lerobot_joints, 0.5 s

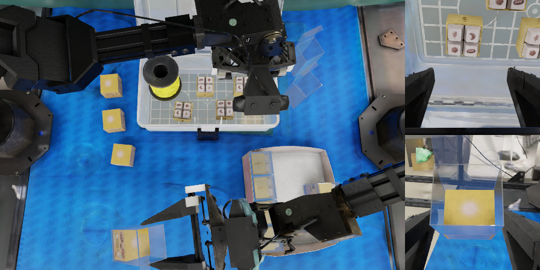R joints 28 21 20 28 -44 -22, -212 84 219, -14 99 -1, 99 14 1, 50. L joints 10 45 -46 4 90 97, 114 -81 124, 7 0 -100, -5 100 0, 58. Camera -138 10 678, 20 0 -98, 1 -100 0
{"right_j1.pos": 27.9, "right_j2.pos": 20.5, "right_j3.pos": 20.1, "right_j4.pos": 28.4, "right_j5.pos": -44.0, "right_j6.pos": -21.5, "right_grip.pos": 81, "left_j1.pos": 10.2, "left_j2.pos": 45.2, "left_j3.pos": -46.0, "left_j4.pos": 3.9, "left_j5.pos": 90.3, "left_j6.pos": 97.0, "left_grip.pos": 92}

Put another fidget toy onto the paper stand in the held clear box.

{"right_j1.pos": 28.2, "right_j2.pos": 20.9, "right_j3.pos": 20.0, "right_j4.pos": 28.1, "right_j5.pos": -44.4, "right_j6.pos": -21.3, "right_grip.pos": 63, "left_j1.pos": 8.2, "left_j2.pos": 46.4, "left_j3.pos": -44.6, "left_j4.pos": 9.2, "left_j5.pos": 86.7, "left_j6.pos": 100.4, "left_grip.pos": 90}
